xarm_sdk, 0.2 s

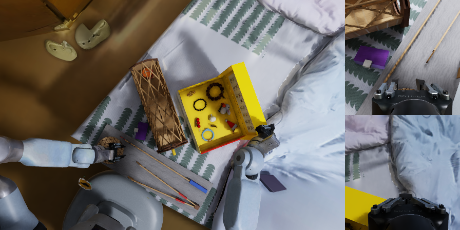R 793 -395 313, 64 -27 -72, -39 -92 0, 0. L 360 114 72, 20 -37 -91, -88 -47 0, 39. Camera 570 -40 1460, 5 3 -100, 49 -87 0
right.set_servo_cartesian([792.5, -395.5, 313.2, 179.8, -43.8, -22.6])
right.set_gripper_position(0)
left.set_servo_cartesian([359.9, 114.4, 72.0, -179.9, -25.1, -61.7])
left.set_gripper_position(317)

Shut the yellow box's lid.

right.set_servo_cartesian([771.3, -373.3, 306.5, 179.6, -42.8, -21.6])
left.set_gripper_position(331)
